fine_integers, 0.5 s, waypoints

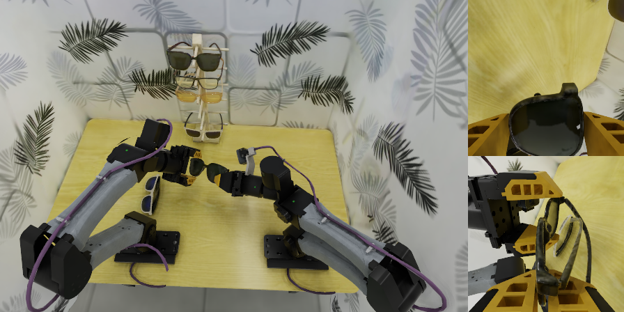R 145 9 178, 29 92 -26, 41 -37 -84, 4. L 194 86 155, 31 -56 -77, 83 -23 50, 55. Camera -195 -49 871, 52 2 -86, 4 -100 0
14515,888,17832,-18655,-2053,-5739,421,19450,8627,15496,20403,13558,-662,5543

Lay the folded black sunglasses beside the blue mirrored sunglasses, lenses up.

14403,610,17906,-18672,-2039,-5721,1921,19322,8478,15745,20327,13440,-734,4724
